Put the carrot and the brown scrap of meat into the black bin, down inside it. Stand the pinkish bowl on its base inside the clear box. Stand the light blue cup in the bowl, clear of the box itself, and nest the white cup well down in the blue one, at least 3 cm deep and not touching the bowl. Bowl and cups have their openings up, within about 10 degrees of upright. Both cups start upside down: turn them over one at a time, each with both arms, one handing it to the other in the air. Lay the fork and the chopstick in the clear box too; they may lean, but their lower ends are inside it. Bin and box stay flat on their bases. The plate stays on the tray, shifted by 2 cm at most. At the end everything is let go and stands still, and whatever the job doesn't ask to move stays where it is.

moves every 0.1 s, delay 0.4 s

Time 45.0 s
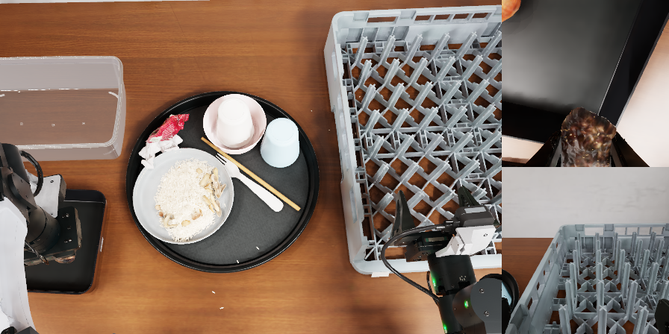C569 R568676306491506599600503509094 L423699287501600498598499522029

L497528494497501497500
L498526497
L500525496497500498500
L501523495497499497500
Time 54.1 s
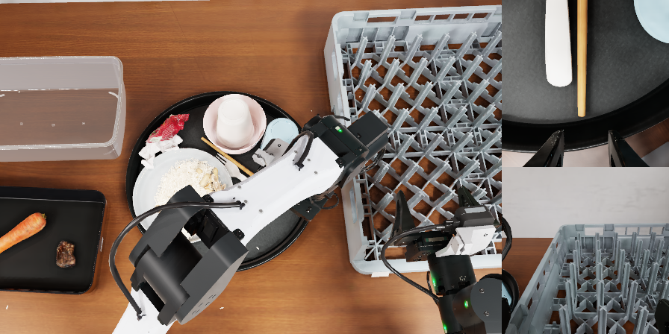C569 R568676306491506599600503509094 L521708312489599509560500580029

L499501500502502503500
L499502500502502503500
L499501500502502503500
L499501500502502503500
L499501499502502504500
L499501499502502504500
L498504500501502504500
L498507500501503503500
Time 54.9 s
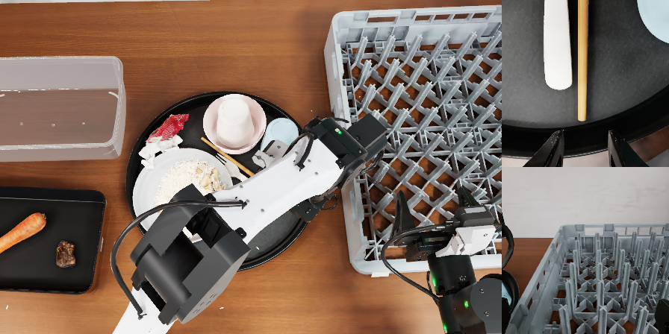C569 R568676306491506599600503509094 L521709312489599509560500580029

L498509500501503504500
L497510499501503504500
L496511499501503504500
L496509499501503504500
L496509499501503504500
L497509500501503504500
L496511500501503504500
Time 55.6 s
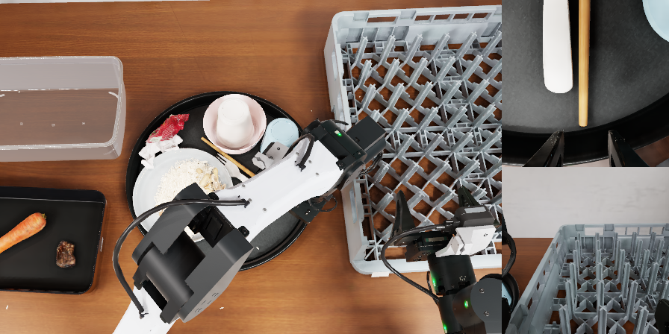C569 R568676306491506599600503509094 L520712312488599508560500580029

L496511501501503504500
L496511500501503504500
L496510501501504504500
L496510501502504504500
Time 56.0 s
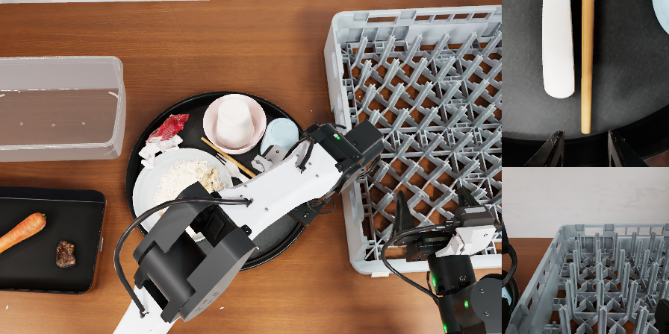C569 R568676306491506599600503509094 L520714312488599508560501580029

L496510501502503503500
L495509501501503504500
L496507500501503504500
L496507501501503504500
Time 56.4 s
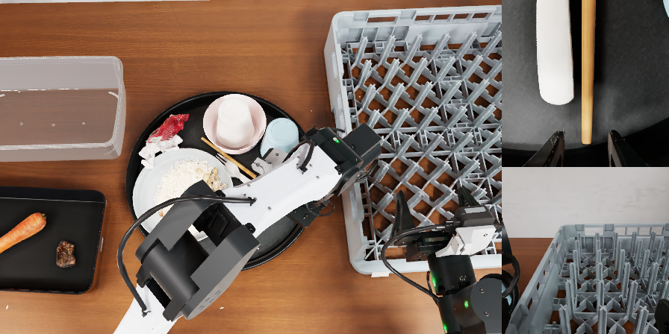C569 R568676306491506599600503509094 L520717311488599508561501579029

L497507501502503503500
L496507501501503503500
L495507501501503504500
L500500500500500500500
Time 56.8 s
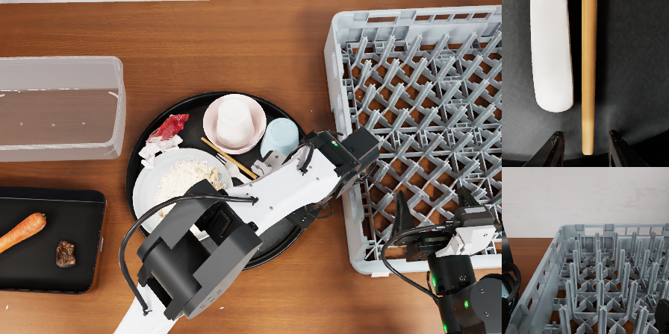C569 R568676306491506599600503509094 L520719311488599508561501579029

hold
L500499500
L500498500
L500497500
L500496500
L500496500
L500495500
L500494500
L501493500
L501493500
L501493500501500499495
L501493500501500500495
L500493500501500500490
L501493500501501500490
L500493500501501500490
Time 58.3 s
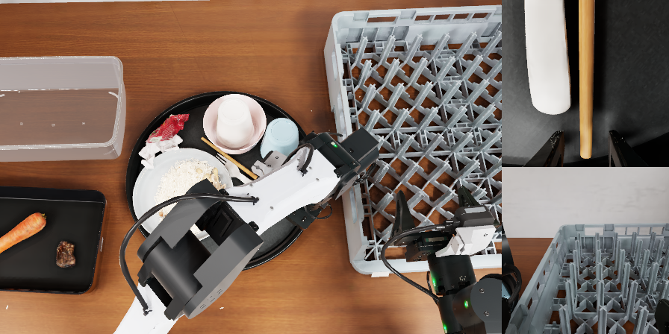C569 R568676306491506599600503509094 L520720311488599508561501579028

L500493500501501500492
L500493500501501500495
L500493500
L500493500
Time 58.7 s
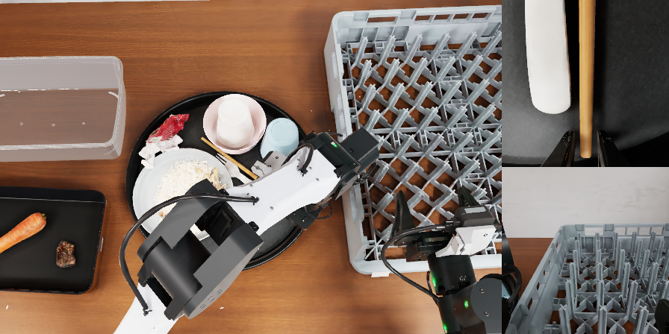C569 R568676306491506599600503509094 L520720311488599508561501579016

L500493500
L501493501
L502493502501501499495
L502493502501501499495
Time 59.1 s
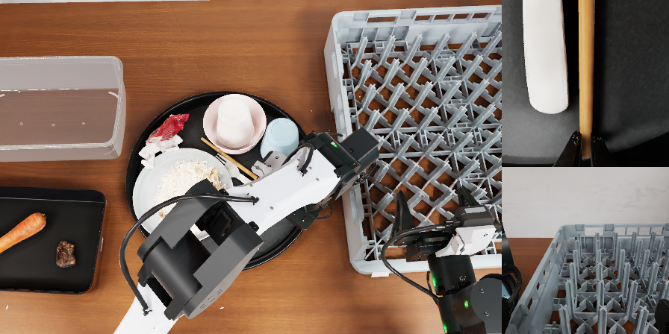C569 R568676306491506599600503509094 L520720311488599508561501579007

L502494502502501499495
L503494503502500498495
L503494503502500498495
L507478506503498496505
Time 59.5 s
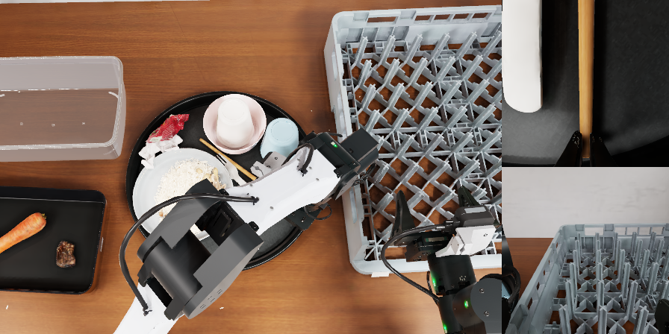C569 R568676306491506599600503509094 L519720311487599507561502579006

L510462509505496494500
L511455509505493494500
L513455509506491493500
L510455505504486494500
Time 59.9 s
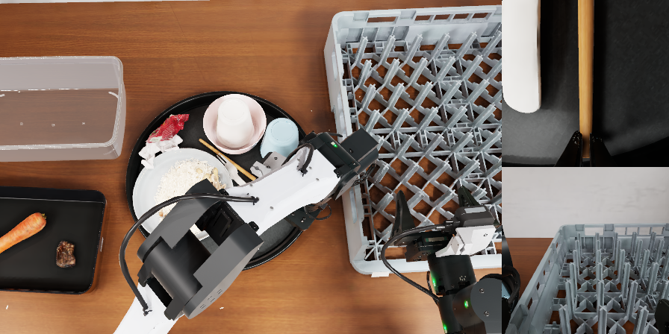C569 R568676306491506599600503509094 L519720311487599507561502579006

L509452502502482494500
L504441506503480493500
L498433510505480493500
L485449517507484494500
